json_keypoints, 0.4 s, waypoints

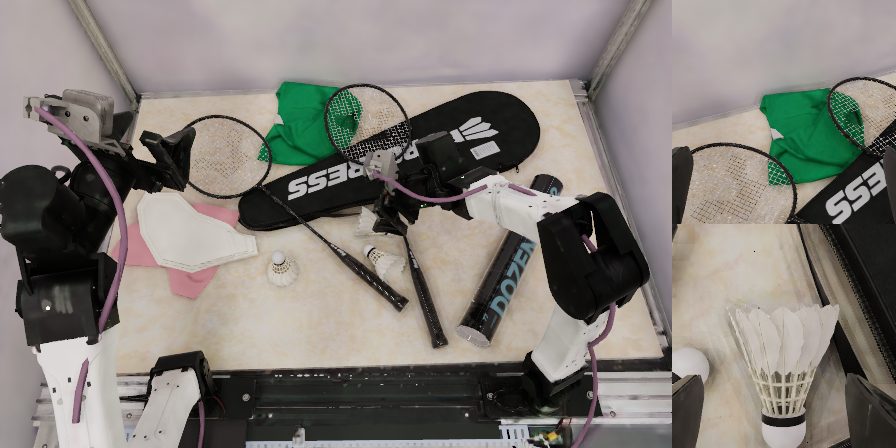R 343 -35 88, 19 78 -60, 97 -23 1, 60. L 256 271 471, 96 -29 8, -28 -96 -3, 86. Camera -158 20 953, 48 3 -88, 0 -100 -4
{"right": {"points": [320.4, -128.5, 159.7, 304.0, -25.7, 87.8, 382.0, -43.9, 88.6]}, "left": {"points": [141.6, 305.3, 461.9, 241.2, 220.4, 469.2, 271.3, 321.6, 472.7]}}

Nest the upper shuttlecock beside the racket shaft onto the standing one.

{"right": {"points": [325.2, -125.2, 133.5, 310.9, -20.6, 64.0, 388.2, -38.8, 66.2]}, "left": {"points": [141.6, 305.3, 461.9, 241.1, 220.0, 469.3, 271.3, 322.1, 473.0]}}
